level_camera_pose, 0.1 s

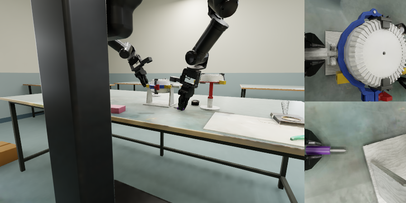R 182 201 902, -18 97 18, 72 0 70, 16. L -49 79 1141, 40 89 -22, -49 0 -87, 21. Camera 212, 0 18 98, 100 0 0
R545550475482597518572500570016 L488520535540589478451500413021

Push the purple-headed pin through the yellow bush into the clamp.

R545550475482597518572500570000 L488521535540589478451500413000
